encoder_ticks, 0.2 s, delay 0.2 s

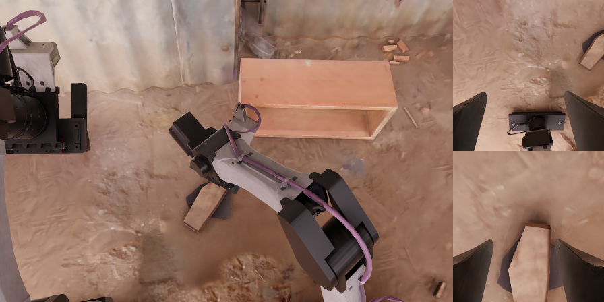R joints 41 116 82 -44 26 71, 337 10 41, 43 -19 -88, -51 -86 -7, 70. L joints 11 85 110 -87 6 9, 275 273 313, 47 -1 -88, 1 -100 2, 87. Camera -1 6 864, 43 -1 -90, 0 -100 1
2517,3363,2978,1552,2339,2851,70,2175,3021,3297,1058,2117,2151,87

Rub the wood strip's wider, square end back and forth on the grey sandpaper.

2514,3388,2958,1566,2338,2842,69,2175,3021,3297,1058,2117,2151,87
